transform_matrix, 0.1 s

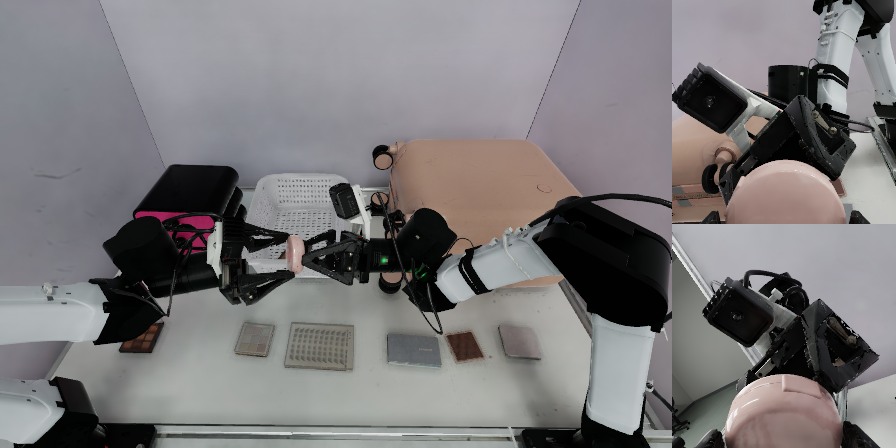R 193 52 297, -23 94 24, 79 33 -52, 57. L 186 82 302, 16 -98 9, -95 -18 -26, 58. Camera -166 0 682, 75 1 -67, 1 -100 0
right matrix: 0.570 0.789 -0.229 0.193 -0.074 0.327 0.942 0.052 0.818 -0.520 0.244 0.297; gripper: 0.057
left matrix: -0.268 -0.949 0.165 0.186 0.046 -0.184 -0.982 0.082 0.962 -0.256 0.092 0.302; gripper: 0.058

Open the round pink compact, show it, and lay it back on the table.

right gripper: 0.043
left matrix: -0.259 -0.957 0.133 0.186 0.054 -0.151 -0.987 0.082 0.964 -0.248 0.091 0.303; gripper: 0.053
